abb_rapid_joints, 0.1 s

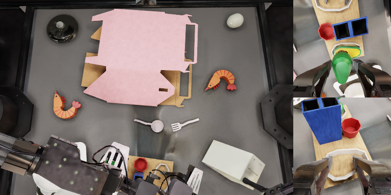R joints 43 24 23 -70 48 120, -192 -40 38, 30 68 -67, 91 -41 -1, 36. L joints -23 16 7 1 69 -1, -157 86 93, 0 0 -100, -94 35 0, 43. Camera -107 -8 698, 24 1 -97, -1 -100 -1
T_ROB_R: MoveAbsJ [42.9,24.3,22.9,-70.1,47.6,119.6], vmax, fine, tool0;
T_ROB_R: g_MoveTo 35.6;
T_ROB_L: MoveAbsJ [-23.2,16.0,6.9,1.5,69.3,-1.3], vmax, fine, tool0;
T_ROB_L: g_MoveTo 42.9;

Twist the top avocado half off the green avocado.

T_ROB_R: MoveAbsJ [43.1,25.8,23.7,-70.1,47.8,119.8], vmax, fine, tool0;
T_ROB_R: g_MoveTo 35.7;
T_ROB_L: MoveAbsJ [-23.1,14.7,5.3,1.5,70.7,-0.7], vmax, fine, tool0;
T_ROB_L: g_MoveTo 0.0;
